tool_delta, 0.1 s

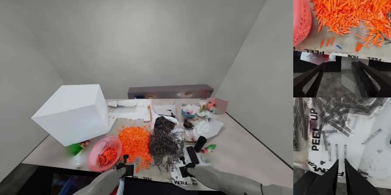R 312 981 231, -4 98 18, 99 1 14, 16. L -187 903 224, 0 97 24, 100 -1 3, 89. Base. Camera 1015, -1 56 83, 100 2 0

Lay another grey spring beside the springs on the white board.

R500504472498500501540 L500500500500500500501 B500500500
